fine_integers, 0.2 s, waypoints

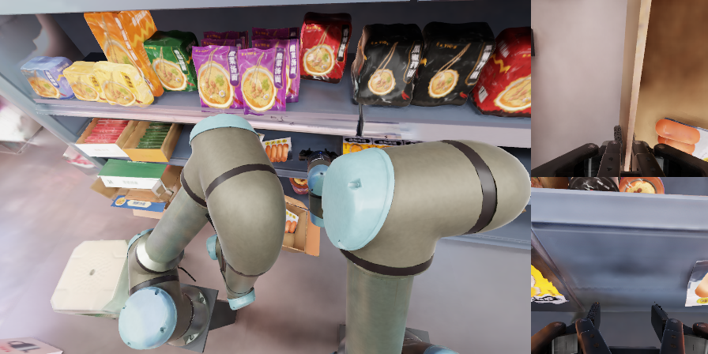R 626 -57 74, 81 1 -58, -2 100 -1, 60. L 293 116 -160, 12 -3 -99, 99 -3 12, 7. Camera 71 0 761, 51 16 -85, 17 -98 -9
62589,-5664,7435,-253,21887,55,5951,29336,11615,-15956,21802,21185,1012,706

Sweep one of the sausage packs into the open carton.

62597,-5676,7437,-252,21888,57,5921,33045,12873,-15592,20682,20138,-1182,6
